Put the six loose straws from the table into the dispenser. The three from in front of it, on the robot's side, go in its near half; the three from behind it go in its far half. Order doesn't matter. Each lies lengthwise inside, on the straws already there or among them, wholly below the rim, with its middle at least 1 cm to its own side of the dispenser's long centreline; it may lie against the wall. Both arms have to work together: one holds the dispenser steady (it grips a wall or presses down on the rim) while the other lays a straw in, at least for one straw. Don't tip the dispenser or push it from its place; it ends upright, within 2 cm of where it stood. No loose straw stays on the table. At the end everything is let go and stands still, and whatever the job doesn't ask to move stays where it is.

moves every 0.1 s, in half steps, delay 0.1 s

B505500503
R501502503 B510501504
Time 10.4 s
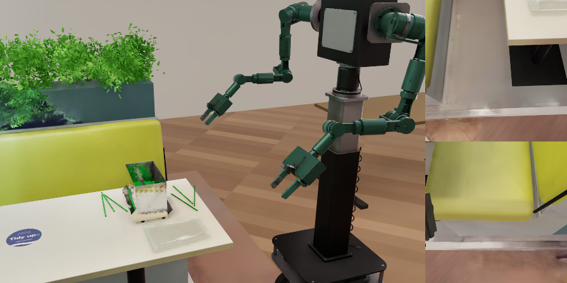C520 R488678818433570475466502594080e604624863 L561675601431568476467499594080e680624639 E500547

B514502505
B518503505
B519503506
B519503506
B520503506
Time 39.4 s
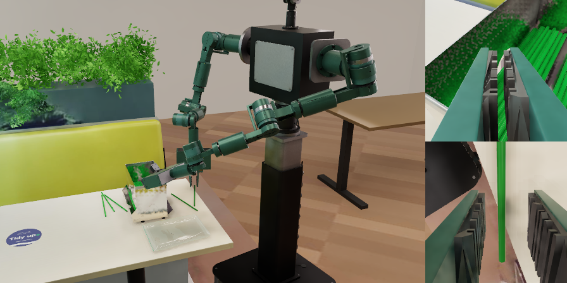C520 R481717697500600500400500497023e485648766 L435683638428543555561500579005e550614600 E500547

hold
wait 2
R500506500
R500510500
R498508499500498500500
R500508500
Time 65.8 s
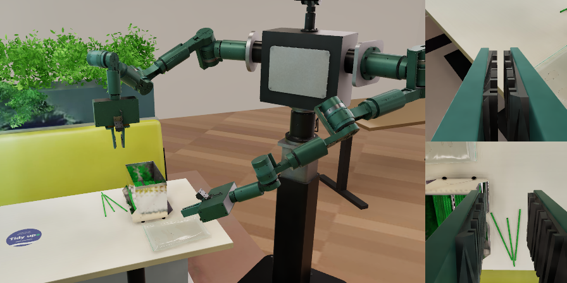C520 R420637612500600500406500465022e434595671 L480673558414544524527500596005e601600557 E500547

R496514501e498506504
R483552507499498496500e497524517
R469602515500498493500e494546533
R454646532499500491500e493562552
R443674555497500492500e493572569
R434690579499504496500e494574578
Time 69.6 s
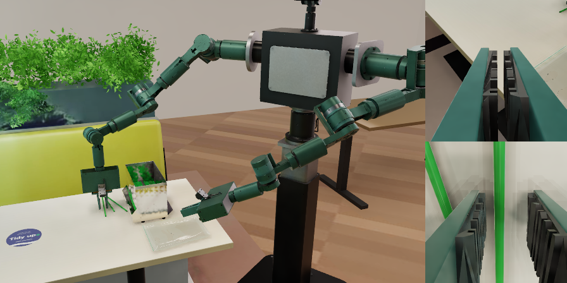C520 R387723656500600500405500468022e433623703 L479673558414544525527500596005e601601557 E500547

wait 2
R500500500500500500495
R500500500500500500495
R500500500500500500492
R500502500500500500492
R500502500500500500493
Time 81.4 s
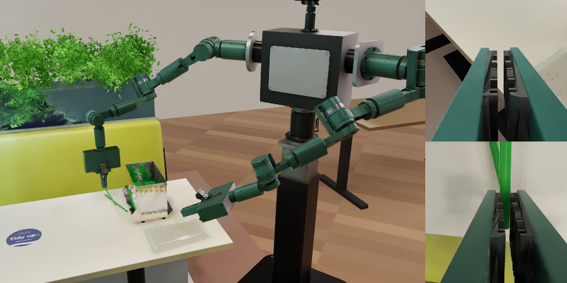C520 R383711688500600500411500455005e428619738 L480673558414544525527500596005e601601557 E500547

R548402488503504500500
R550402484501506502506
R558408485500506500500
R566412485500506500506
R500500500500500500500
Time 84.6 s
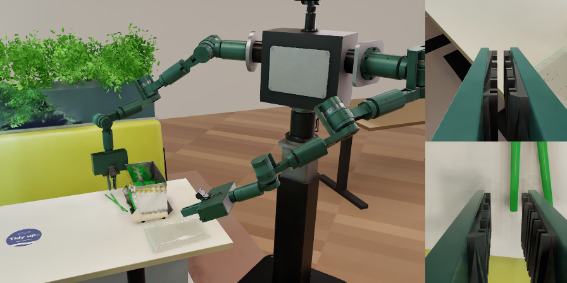C520 R390717690500600499411500455016e432623742 L480673558414544525527500596005e601601557 E500547

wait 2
R500504497
R500506497
R499508496503500500500
R500510497
R499504496
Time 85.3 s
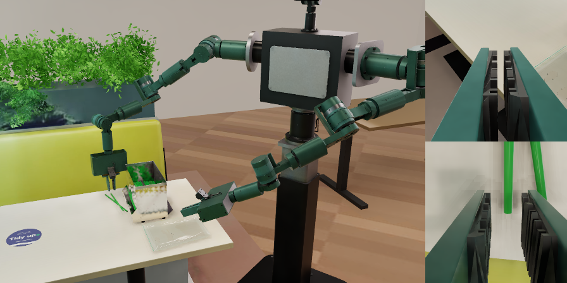C520 R389718689500600500411500455016e432623741 L480673558414544525527500596005e601601557 E500547

R499504498
R500508497
R500510497
R499510496
R500506497
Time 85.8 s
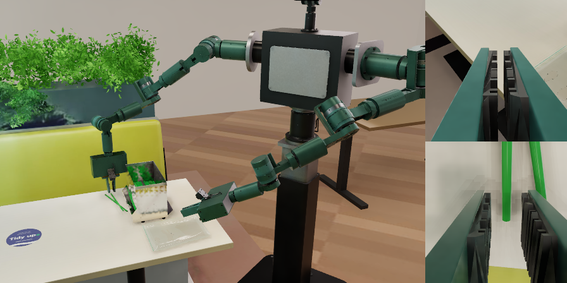C520 R389720688500600500411500455016e432624739 L480673558414544525527500596005e601601557 E500547

R500504497
R500508500
R500510500
R500508500
R500504497
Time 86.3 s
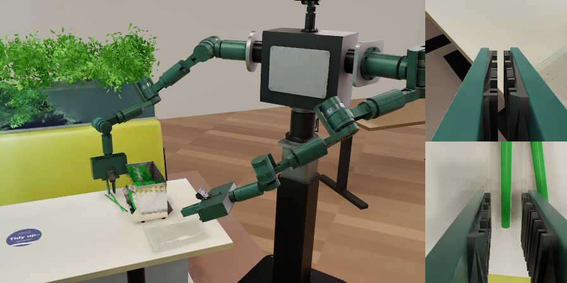C520 R389721688500600500411500455016e433625738 L480673558414544525527500596005e601601557 E500547

R500504500
R500506500
R500506500
R502506499
R500506500
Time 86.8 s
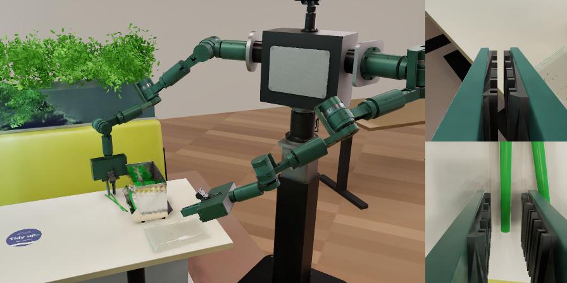C520 R389723688500600500411500455016e433625737 L480673558414544525527500596005e601601557 E500547

R500500500
R500500500
R500500500
R500498500
hold
hold
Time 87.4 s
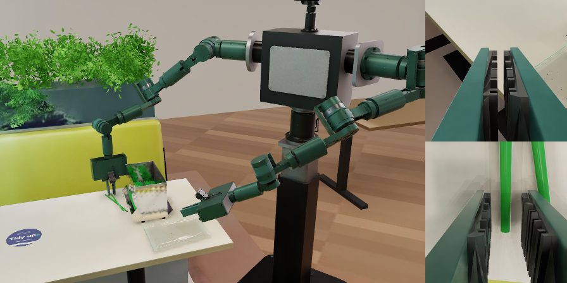C520 R389723688500600500411500455016e433625737 L479673558414544525528500596005e601601557 E500547

hold
R502502499500500500495
R502502499500500500495
R500500500500500500494
R500500500500500500494
R499502498500500500495
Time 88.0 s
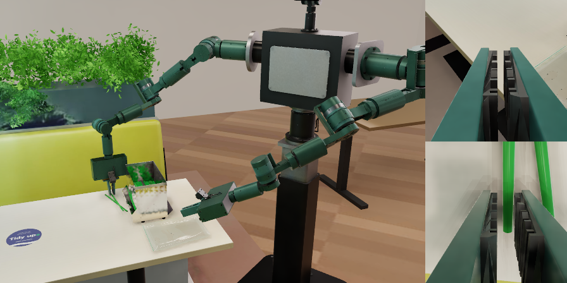C520 R389723688500600500411500455008e433625737 L479673558414544525528500596005e601601557 E500547

R500502500500500500495
R499500498500500500495
R500500500500500500495
R499500498500500500495
R496454498500502500506
R495406496500504500500
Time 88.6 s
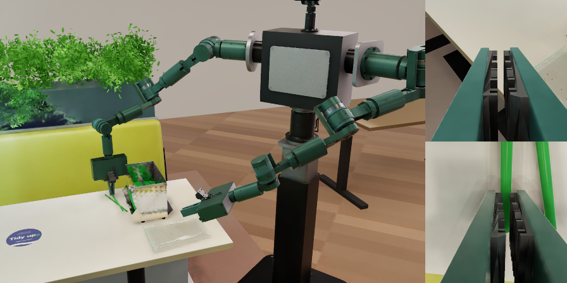C520 R389721688500600500411501455005e433624738 L479673558414544525528500596005e601601557 E500547

R495390496501504502500
R502392499500504500500
R519396492500504500500
R534402486501504502500
R552410483500504500500
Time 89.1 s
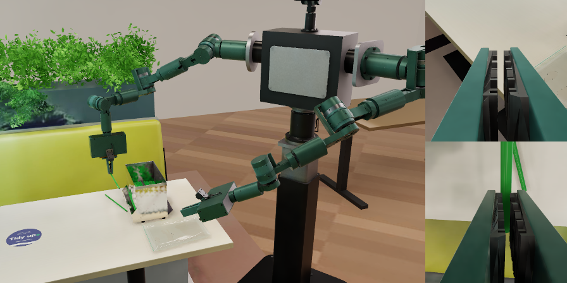C520 R391693686500600500408500460005e426614745 L480673558414544525528500596005e601601557 E500547

R563416482500504500500
R575426488502504499500
R583432495500504500500
R589436500500504500500
R590440502500504500500
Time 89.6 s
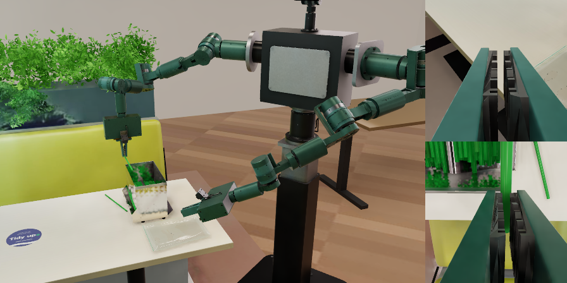C520 R410672682500600500406500465005e425612748 L480673558414544525528500596005e601601557 E500547

R552466500
R513492501
hold
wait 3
R497518495500502500500e503508498
R490564483498504497500e518528494
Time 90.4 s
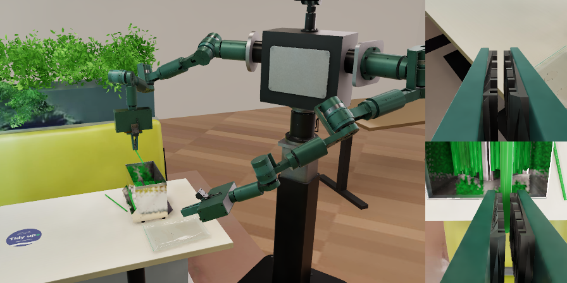C520 R419667682500600500406500466005e426614747 L480673558414544525528500596005e601601557 E500547

R486616473498504497500e536550492
R493646476e545560487
R503638483501496502500e544556486
R507594490e531538488
R504538495e513516493
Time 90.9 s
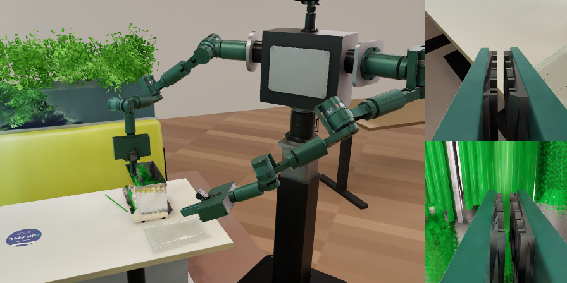C520 R418697678500600500406500466005e434624745 L480673558414544525528500596005e601601557 E500547

R502508499
hold
hold
hold
R500500500500500500514
R500500500500500500508
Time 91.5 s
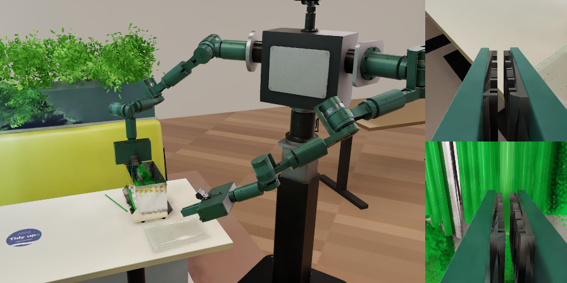C520 R418700677500600500406500466008e436626744 L480673558414544525528500596005e601601557 E500547

hold
hold
hold
hold
hold
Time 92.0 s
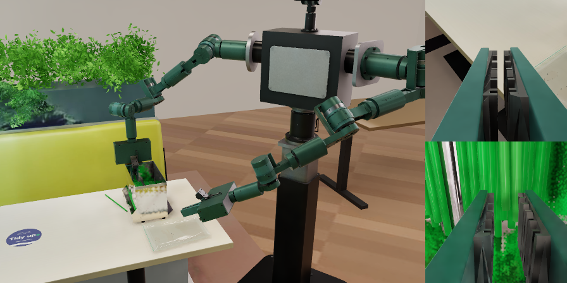C520 R418700677500600500406500466013e435625744 L480673558414544525528500596005e601601557 E500547

R500456500
R500414500
R497398500
R498398501
R485414523501484502509
R468430545501472502509
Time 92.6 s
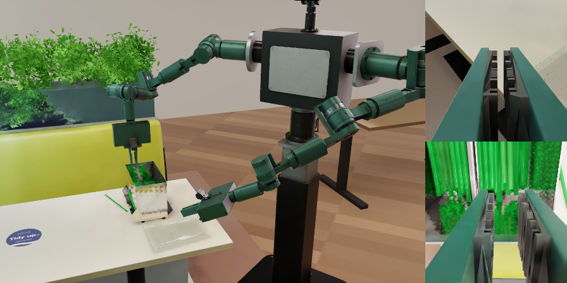C520 R417678678500600499407500464015e429619745 L480673558414544525527500596005e601601557 E500547

R465446557501470502500
R466456556500470500500
R467460558502470499500
R466460556500470500500
R482478533500484500500
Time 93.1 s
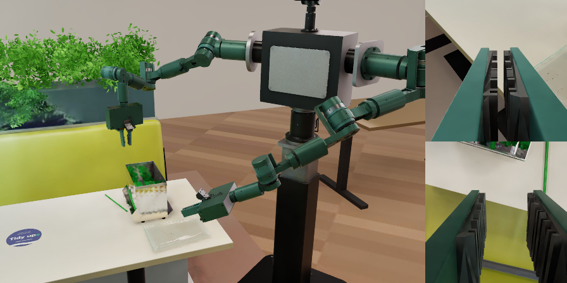C520 R408663691499600499422499438022e426612753 L480673558414544524527500596005e601601557 E500547

R495496511
hold
hold
hold
R495506496e500504497
R478524484494506499500e506514491
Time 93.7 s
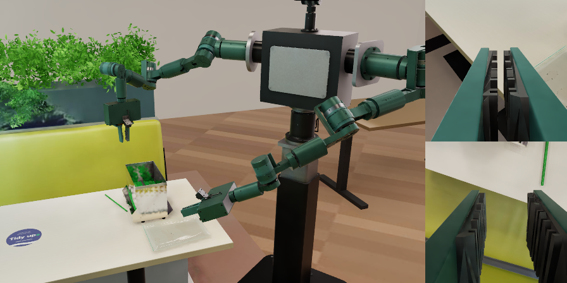C520 R406662694499600499424499435022e427612755 L480673558414544525528500596005e601601557 E500547

R457550471490510497500e511528485
R444576466489512495500e516538474
R437598464490512497500e519544462
R441618466494510499500e522548452
R455632471500504500500e522548442
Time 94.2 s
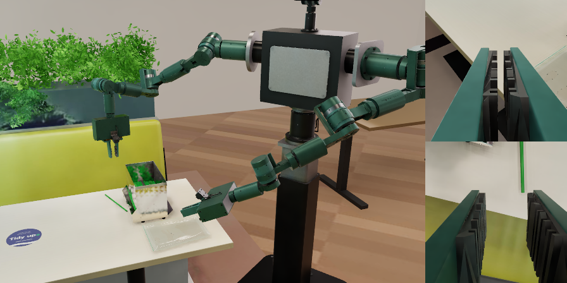C520 R393681687501600492418497442022e430619748 L480673558414544525528500596005e601601557 E500547

R471636474504496502500e522542438
R486626478507490503500e519536437
R497608482508488501500e516526440
R503580483508488501500e511518450
R503546488506492501500e507510468
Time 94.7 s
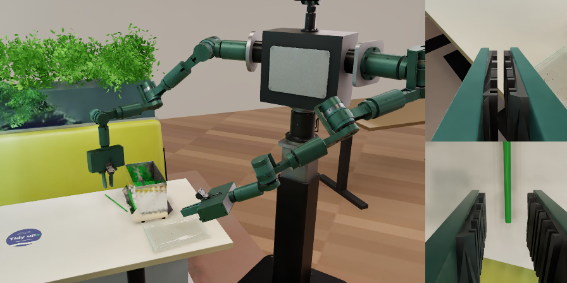C520 R388713682500600498422499437022e435628734 L480673558414544525528500596005e601601557 E500547

R503516493e502504489
hold
hold
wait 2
R499504498
R499508498
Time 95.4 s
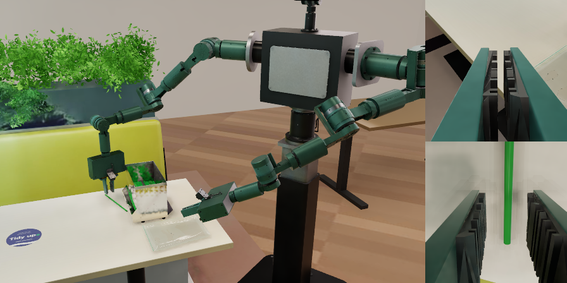C520 R388717681500600500424500435022e436630730 L480673558414544525527500596005e601601557 E500547

R499508498
R499508498
R499510498
R499510498
R499508498
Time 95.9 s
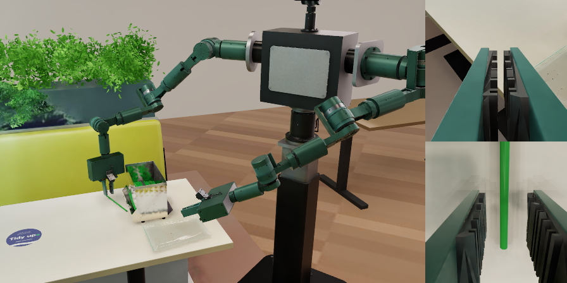C520 R388719681500600500424500436022e436630729 L480673558414544525527500596005e601601557 E500547

R499508498
R500508500
R500510500
R500510500
R500506500
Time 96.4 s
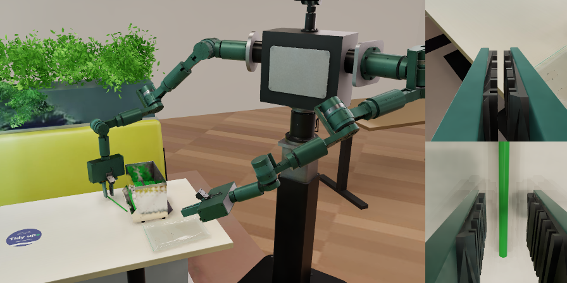C520 R388721681500600500424500436022e437630728 L480673558414544525527500596005e601601557 E500547

R499504498
R499504498
R500506500
R500506500
R500504500
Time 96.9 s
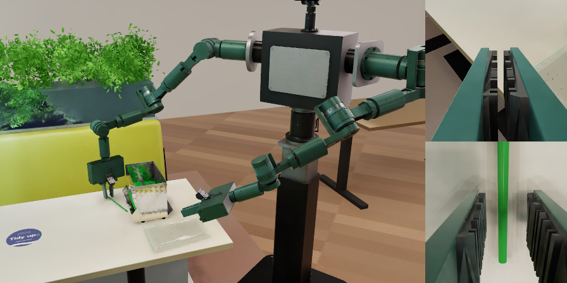C520 R387723681500600500424500436022e437630727 L480673558414544525527500596005e601601557 E500547

R500500500
hold
hold
R500498500
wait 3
R500498500500500500495
R500498500500500500495
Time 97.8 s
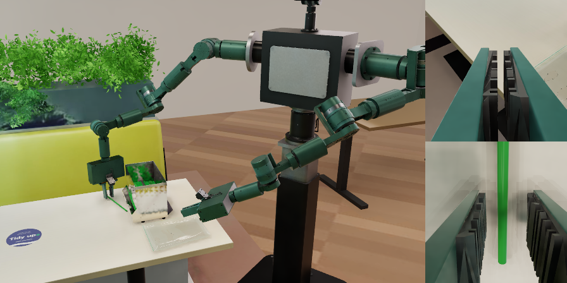C520 R387722680500600499424499435021e437631727 L480673558414544525527500596005e601601557 E500547

R501500502500500500492
R501500502500500500492
R500500500500500500493
R500500500500500500495
R500500500500500500495
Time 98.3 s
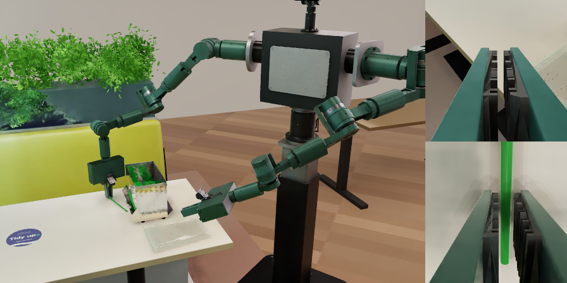C520 R388723681500600500424500435007e437631727 L480673558414544525527500596005e601601557 E500547

R500500500500500500495
R500500500500500500495
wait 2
R494498499500508500506
R490494500500516500500
R484454499500514500500
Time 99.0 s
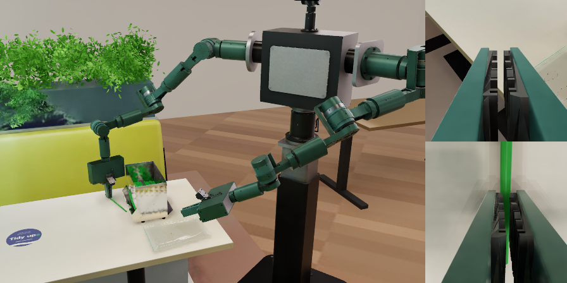C520 R387722681500600500421500438005e436630728 L480673558414544525527500596005e601601557 E500547

R481416494500512500500
R481402494500510500500
R487402495500510500500
R507404493500510500500
R526408491500510500500
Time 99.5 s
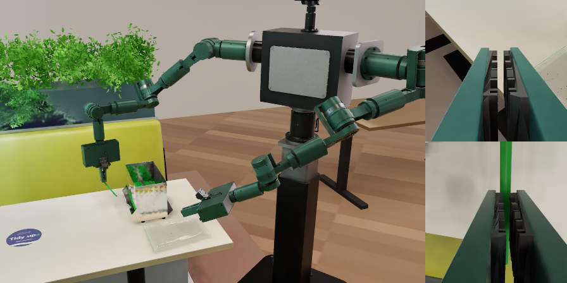C520 R384700679500600500414500448005e432625730 L480673558414544525527500596005e601601557 E500547

R551422493501510502500
R570436492500510500500
R578442496500508500500
R578442496500510500500
R580444499500510500500
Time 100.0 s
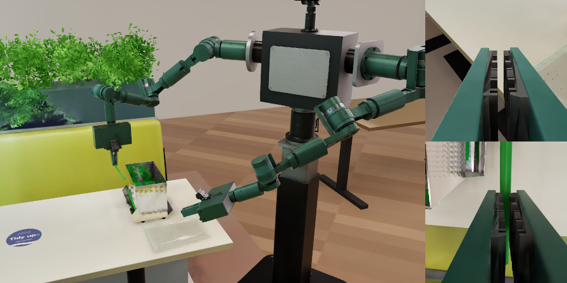C520 R400680677500600500410500457005e432626734 L480673558414544525527500596005e601601557 E500547

R580444499500510500500
R582446501500510500500
R583446502500510500500
R547468501
R510492497
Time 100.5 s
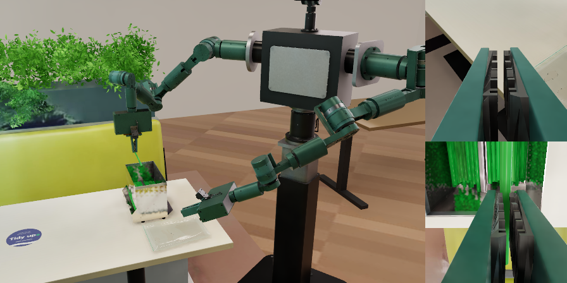C520 R421667678500600500406500466005e436629732 L480673558414544525527500596005e601601557 E500547

hold
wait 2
R499514496e504504502
R496550481498500497500e517514503
R493592470e531528505
R493620473499502498500e541534505
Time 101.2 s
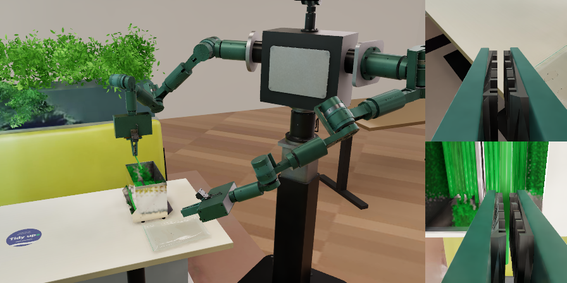C520 R420673674501600498406500466005e438632732 L480673558414544525527500596005e601601557 E500547

R497630482501502502500e543534506
R501616492502498503500e538528505
R503576498e524518503
R503530500e510506500
R500506500
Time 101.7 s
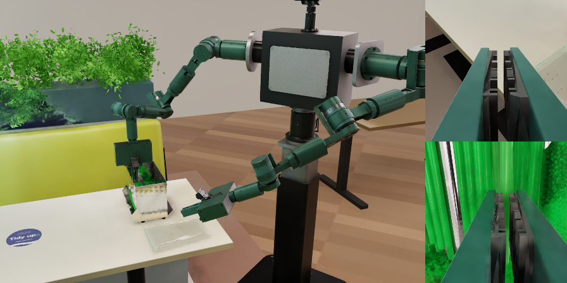C520 R420699670500600499406500466005e447638733 L480673558414544525527500596005e601601557 E500547

hold
hold
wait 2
R500500500500500500514
R500500500500500500508
hold
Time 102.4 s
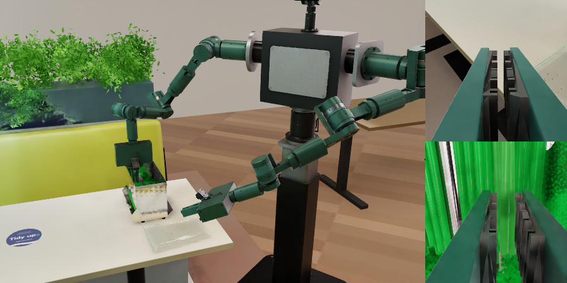C520 R420699670500600499406500466012e447638733 L480673558414544525527500596005e601601557 E500547

hold
hold
hold
hold
R500458500
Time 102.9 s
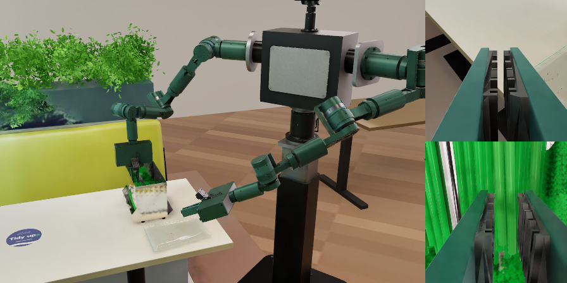C520 R420699670500600499406500466012e446638733 L480673558414544525527500596005e601601557 E500547

R500414500
R499398498
R499398498
R470412509500500500540
R441424520500500500540
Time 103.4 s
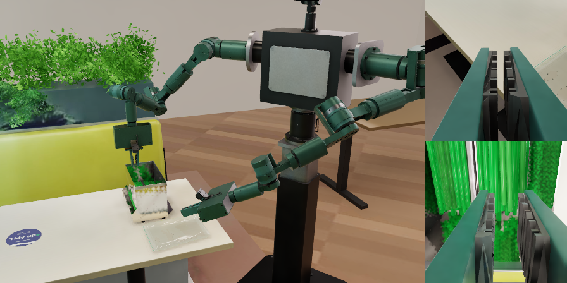C520 R419678671500600500406500466017e439632730 L480673558414544525527500596005e601601557 E500547

R433438526500500500538
R434450525500500500526
R434454525501500502515
R434452528
R462472515
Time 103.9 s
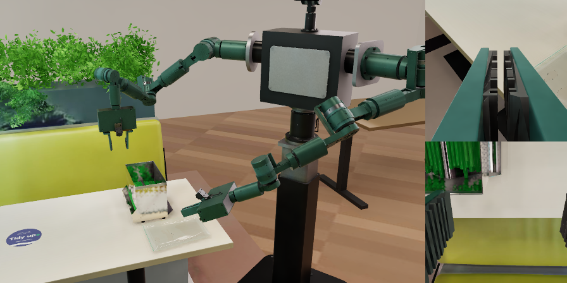C520 R402663678500600500406500465059e429622731 L480673558414544525527500596005e601601557 E500547

R490492503
hold
hold
hold
hold
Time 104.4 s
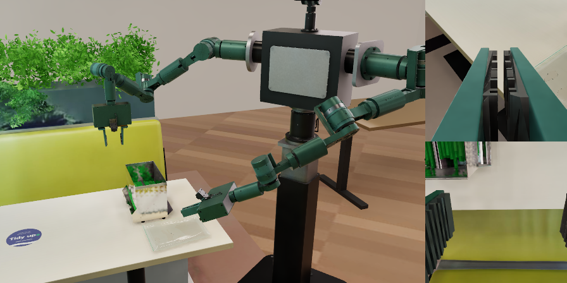C520 R399660679499600500406499466059e426619732 L480673558414544525527500596005e601601557 E500547

hold
hold
hold
hold
hold
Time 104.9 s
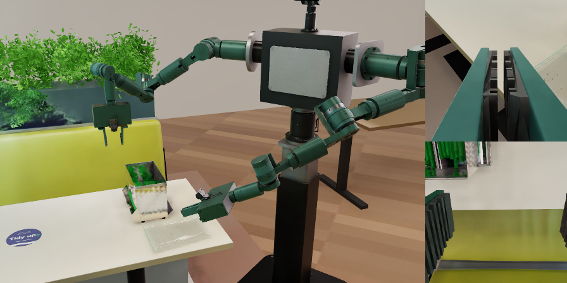C520 R399660679499600500406499466059e426619732 L480673558414544525527500596005e601601557 E500547

hold
hold
hold
hold
hold
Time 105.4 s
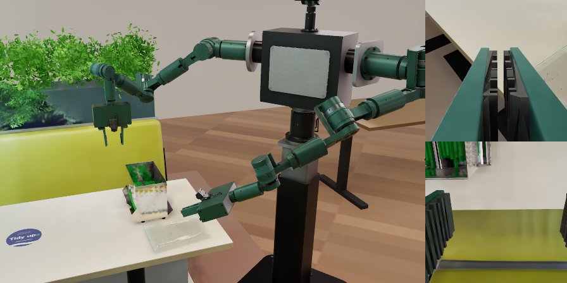C520 R399660679499600500406499466059e426619732 L480673558414544525527500596005e601601557 E500547

done
